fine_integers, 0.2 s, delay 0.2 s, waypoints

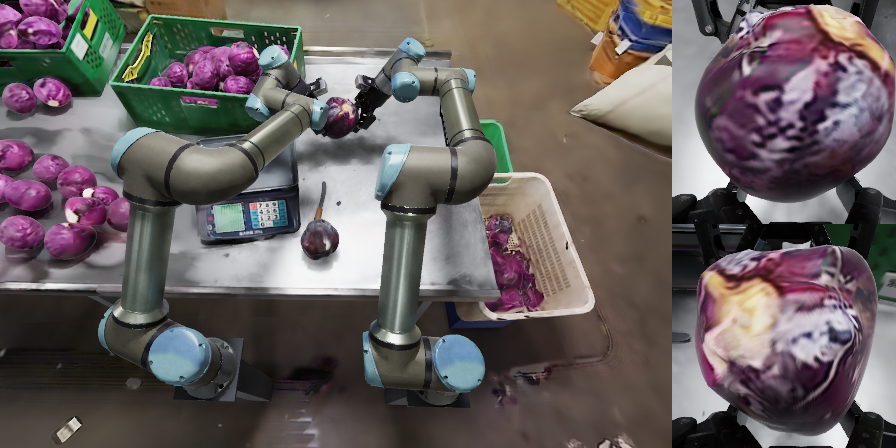R 789 -78 121, -7 53 -85, 99 13 0, 74. L 769 19 120, 6 -46 -89, -99 -13 0, 74. Camera -118 -44 1032, 48 1 -87, 3 -100 0
78890,-7793,12117,-17662,-20114,-5101,7388,76940,1912,12027,20907,-18335,5119,7446

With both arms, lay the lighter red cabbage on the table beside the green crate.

80518,-9731,10589,-17721,-20162,-4950,7382,78656,-112,10716,20915,-18350,5115,7415
